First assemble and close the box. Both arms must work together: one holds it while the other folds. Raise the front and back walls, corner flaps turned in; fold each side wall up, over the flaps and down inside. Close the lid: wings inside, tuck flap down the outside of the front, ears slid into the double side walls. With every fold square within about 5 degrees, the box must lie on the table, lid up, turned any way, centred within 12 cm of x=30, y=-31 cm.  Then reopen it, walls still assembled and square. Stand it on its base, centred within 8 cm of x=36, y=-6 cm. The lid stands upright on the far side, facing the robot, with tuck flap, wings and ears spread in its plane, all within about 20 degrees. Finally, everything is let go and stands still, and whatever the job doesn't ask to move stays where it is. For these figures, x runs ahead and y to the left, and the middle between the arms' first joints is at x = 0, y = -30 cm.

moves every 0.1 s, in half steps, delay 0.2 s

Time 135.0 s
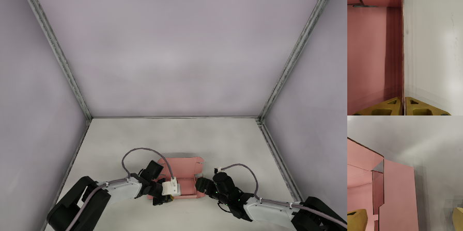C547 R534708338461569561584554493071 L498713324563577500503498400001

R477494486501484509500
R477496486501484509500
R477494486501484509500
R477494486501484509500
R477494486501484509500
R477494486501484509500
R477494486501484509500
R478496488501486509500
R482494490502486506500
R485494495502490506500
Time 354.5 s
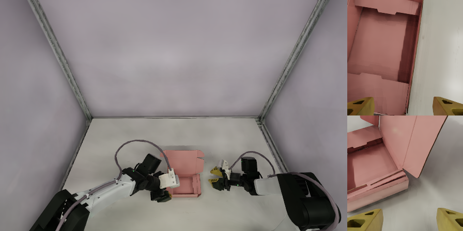C547 R542704345414541531538512592044 L495700327559581507514499401047

R482442521526490512500 L523504502500514488500
R482442521526490512500 L527506504500512488500
R484442522526490512500 L526504507501510487500
R484442522526490512500 L524498508503508486500
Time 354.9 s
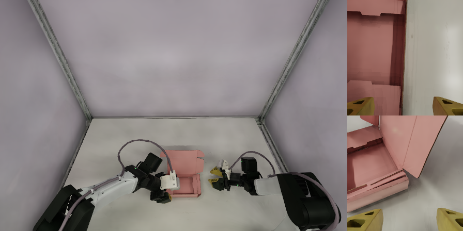C547 R542704345414541531538512592044 L495702325559581501506497400047

R482442521526490512500 L525494510505508485500
R482442521526490512500 L525492510505508485500
R482442521526490512500 L525492510505508485500
R484442522526490512500 L525492510505508485500
R484442522526490512500 L525492510505508485500
R484444520526490512500 L525492510505508485500
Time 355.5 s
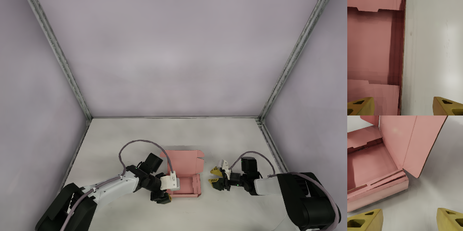C547 R542704345414540531538511592044 L495703325558581500506496400047

R485448517524490511500 L523494509504508488500
R484450515524490511500 L517494508503506491500
R484452515524492511500 L510494505503504493500
R485452514523492509500 L507492507504502495500
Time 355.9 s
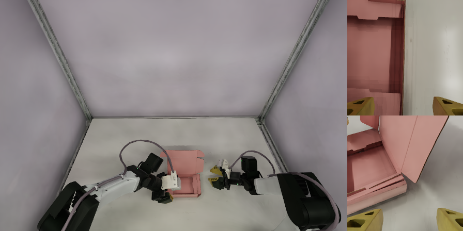C547 R541703346414540531538510592044 L497703325561579499504496400047

R485454514521492510500 L506494506
R487456513520492509500 L504494507
R487456513520492509500 L503496505
R487456513520492509500 L503496505
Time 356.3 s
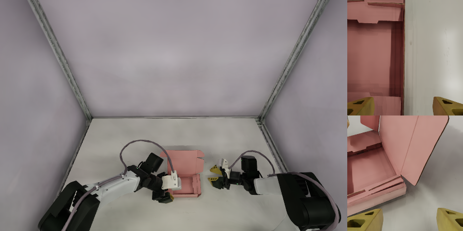C547 R541703346413539531537509592044 L498703326562578499502497400047

R487456513521492510500 L503496505
R487454513521492510500 L503496505
R489458512518492510500 L502496503
R490462511517494508500 L504496502
R490464511516494506500 L502496503
